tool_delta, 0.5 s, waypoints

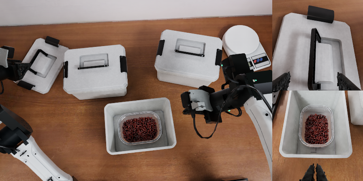R 125 673 166, -71 70 -8, -11 0 99, 0. L -499 829 418, 41 62 67, 91 -22 -36, 52. Camera 913, -4 94 33, 100 4 0

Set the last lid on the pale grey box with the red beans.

R500500500500500500500 L500501537499501502500
